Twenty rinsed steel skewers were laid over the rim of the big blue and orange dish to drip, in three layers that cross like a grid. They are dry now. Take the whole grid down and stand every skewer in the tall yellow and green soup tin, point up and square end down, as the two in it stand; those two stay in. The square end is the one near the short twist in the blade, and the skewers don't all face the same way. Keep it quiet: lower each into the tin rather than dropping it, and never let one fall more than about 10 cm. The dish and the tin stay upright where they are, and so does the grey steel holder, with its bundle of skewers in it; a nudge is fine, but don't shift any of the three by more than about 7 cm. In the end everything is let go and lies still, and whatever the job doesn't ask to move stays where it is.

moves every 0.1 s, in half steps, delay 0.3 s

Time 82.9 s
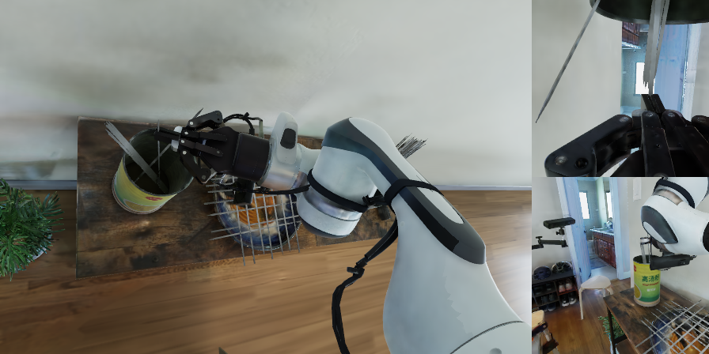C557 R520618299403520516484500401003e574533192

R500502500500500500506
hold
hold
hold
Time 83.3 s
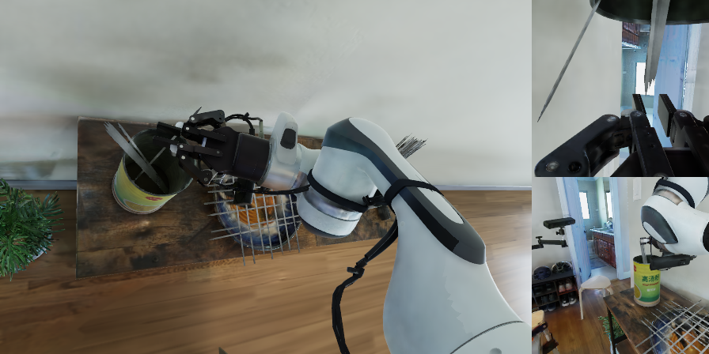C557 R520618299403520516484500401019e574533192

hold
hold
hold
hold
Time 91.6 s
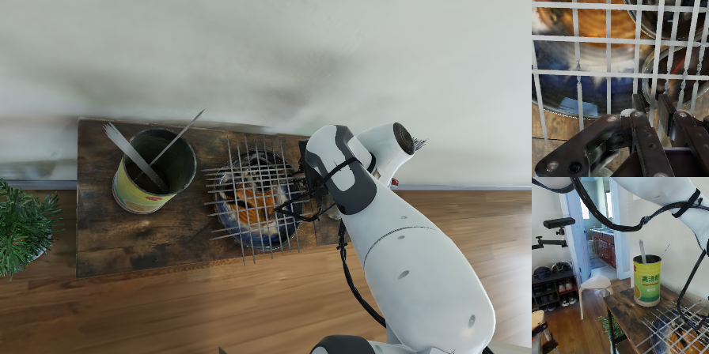C557 R626676309496600500477499597019e576557215

R498506507
R499506504
R499504504
R501504504
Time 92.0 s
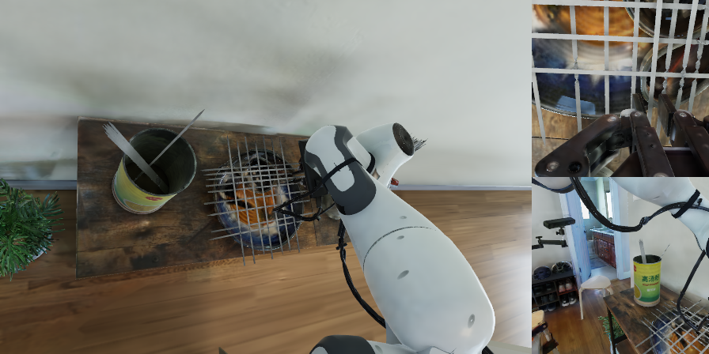C557 R626676310497600501477498597019e576557215

R501502504
R503502503
R503502503
R501502504
R501502504
R499500504
R499500504
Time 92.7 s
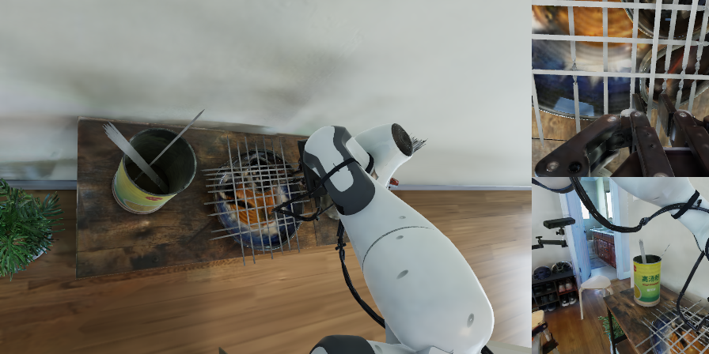C557 R626676310497600501477498597019e576557215

R499500504
hold
hold
hold
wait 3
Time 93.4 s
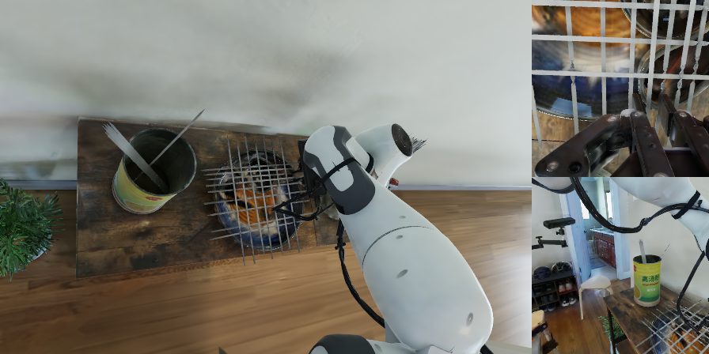C557 R626677310497600502477497597019e576558215

hold
R499498498500502500481
R499498498500502500481
R499498498500500500483
R499498498500500500493
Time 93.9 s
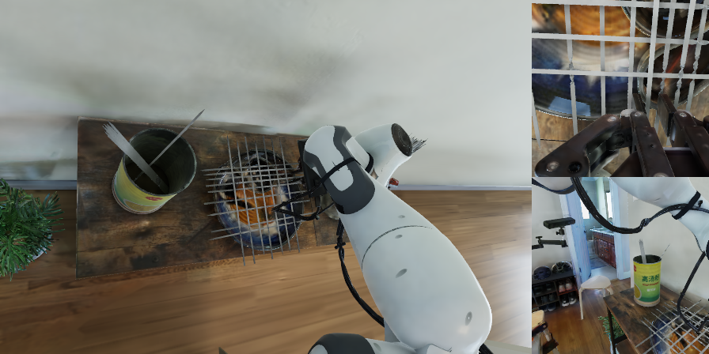C557 R626677310497600502477497597018e576558215

hold
hold
hold
hold
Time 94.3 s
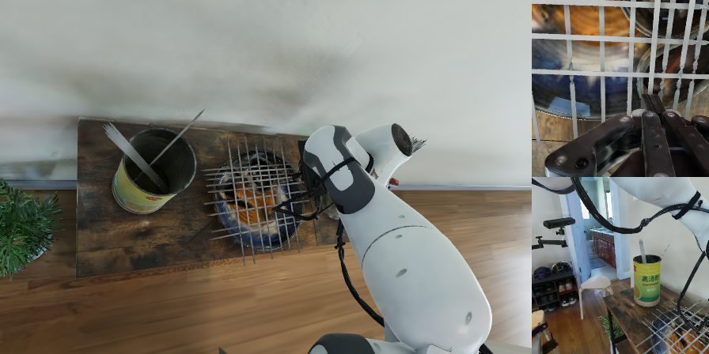C557 R626677310497600502477497597003e576558215

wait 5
R501488496
R501478491
R498444484
R493416473501496502498
R475376458501480510497
R457346443502462516497
R441336434506442523497
R433336430510430528497
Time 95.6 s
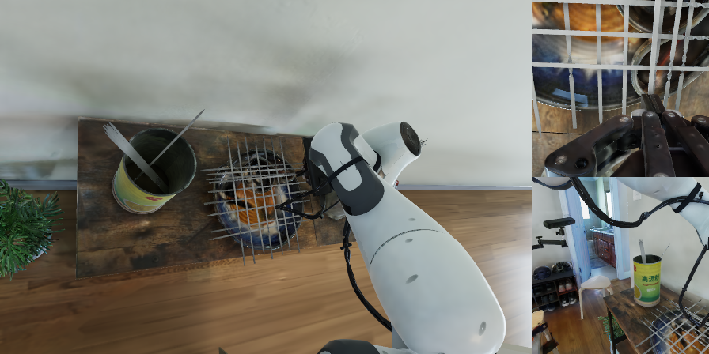C557 R626673311497600504477495597003e576556214

R425346433516422533497
R420356437520420533497
R414364443527420533497
R410368449531422534497
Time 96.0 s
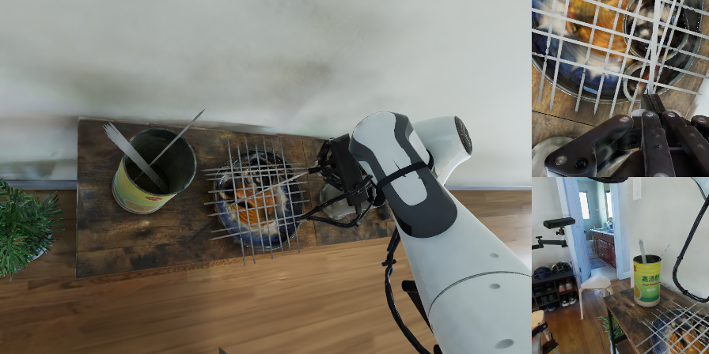C557 R619647306483598506452487587003e577542202

R405372453535424534497
R404374456539424533497
R404376458543428531497
R403378460547430530497
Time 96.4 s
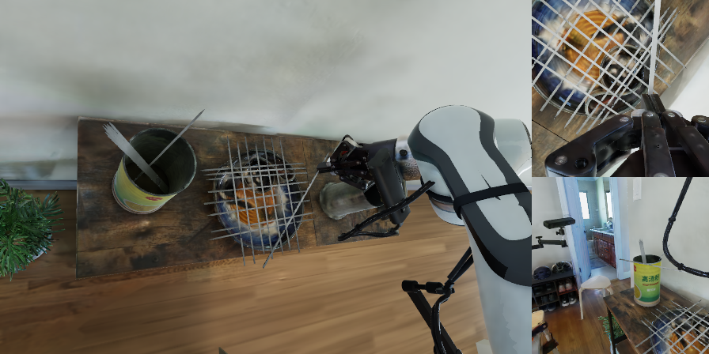C557 R607626301464593508426466558003e580533190

R401380461549432529497
R399382461552434528497
R398386464556438527497
R396388465559440528497
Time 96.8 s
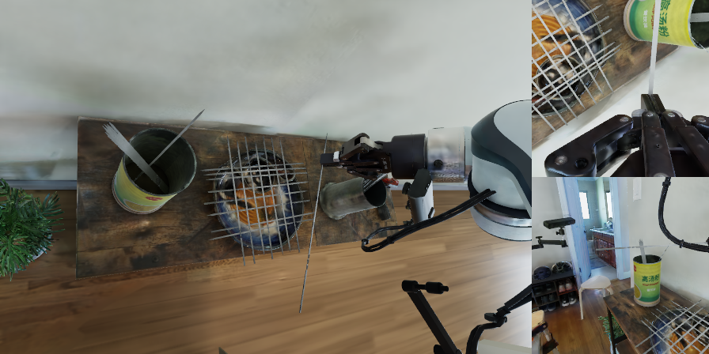C557 R595609297448584511418447522003e580528183

R392392466562444527497
R391394469564446526497
R388398472567450527497
R386402472569452527497
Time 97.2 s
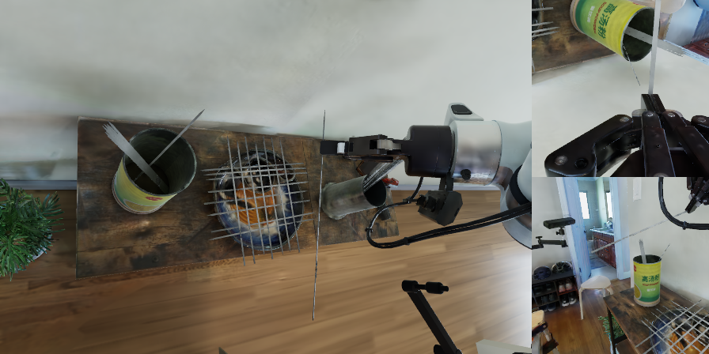C557 R577587294430570514429435472003e578525175

R381408476571456526497
R378414480573460525497
R371422482576464524497
R368428485577468526497
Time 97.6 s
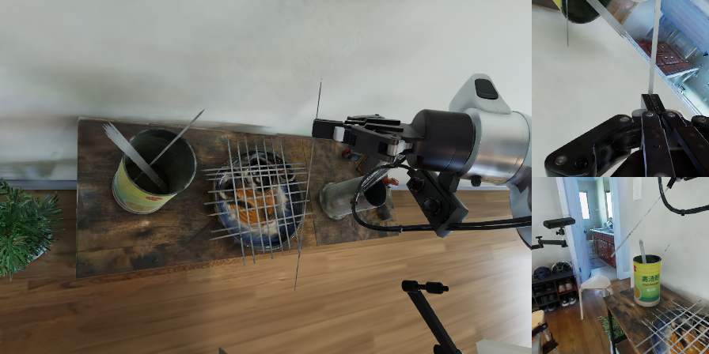C557 R561572292418556515448441438003e576523170

R360440494576474524497
R355450503574480523497
R365472509557488516497
R378486514540494511497
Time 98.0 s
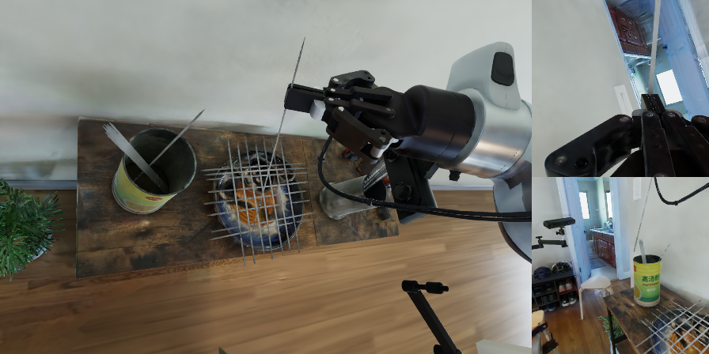C557 R539556290408535515474470408003e573521166

R414498514523498505497
R443504512513502502497
R474506509506502500497
R492506507
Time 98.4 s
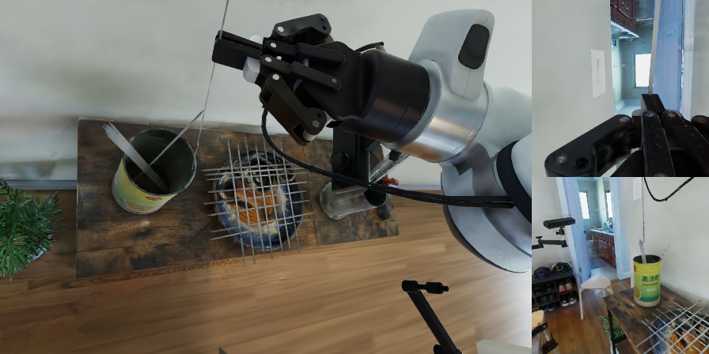C557 R520550292404522515484494402003e570521164

R500508506
R502508506
R502508506
R501506504
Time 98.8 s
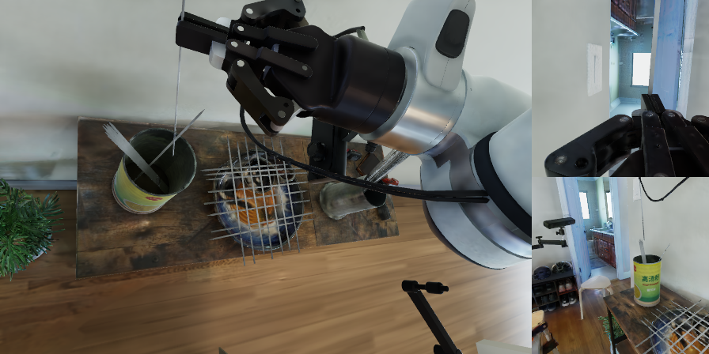C557 R512550292403521515485500401003e569521164

R501504502
hold
hold
hold
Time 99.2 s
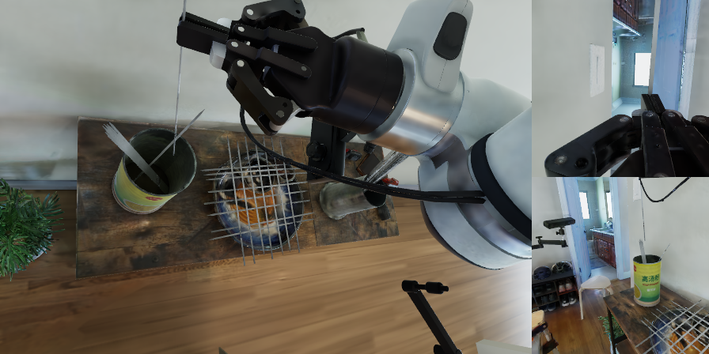C557 R513551293404521516484500401003e569521164

hold
hold
hold
R502510499
R502522499
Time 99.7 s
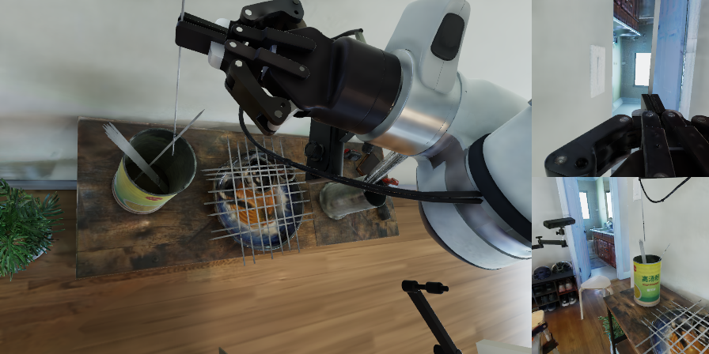C557 R513551293404521516484500401003e569521164

R504552499
R506580500
R511610500
R511630500
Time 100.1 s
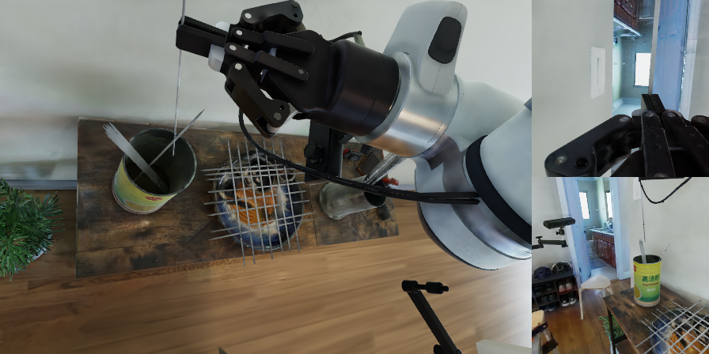C557 R513552293404521516483500401003e569521165

R513640502
R513644502
R513642502
R514640504
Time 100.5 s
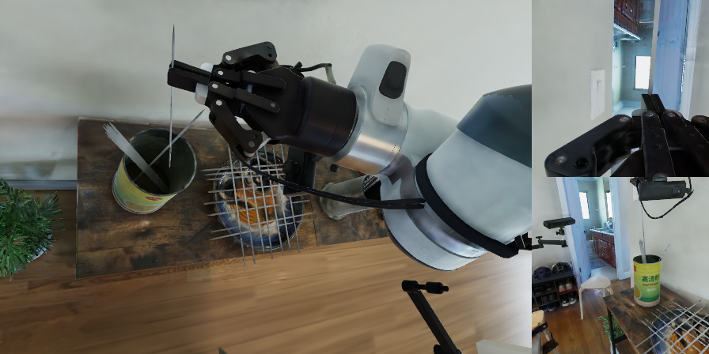C557 R514568292404522516483500401003e569521167

R514636504
R514634504
R513622506
R513610506
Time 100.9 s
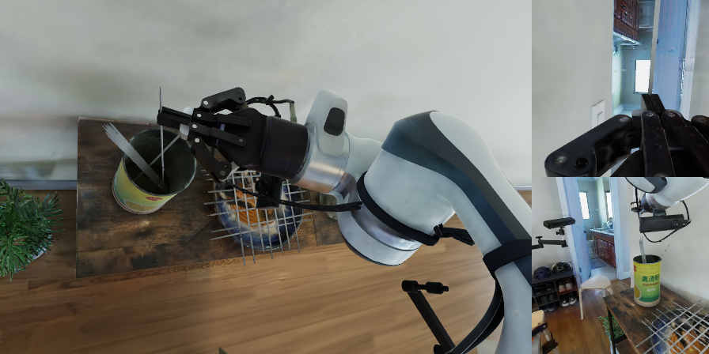C557 R516590292404522516483500401003e570524174

R511590507
R509572507
R509548507
R507532508
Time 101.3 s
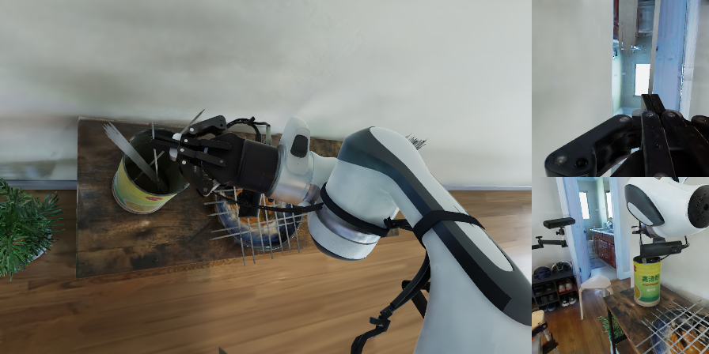C557 R518609291404522516483500401003e571527182

R507514508
R505502509
R505498509
R503496509
